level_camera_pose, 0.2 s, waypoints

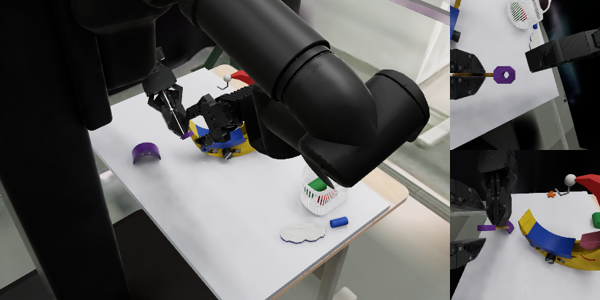R -59 679 801, -43 71 56, 43 71 -56, 45. L -101 737 864, 43 71 -56, -88 19 -44, 7. Camera 898, 0 68 73, 100 0 0
R485670450457571556543571444045 L475684466543571444412519456007

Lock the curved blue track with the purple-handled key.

R484672452457571556543571444028 L475684466543571444412519456000
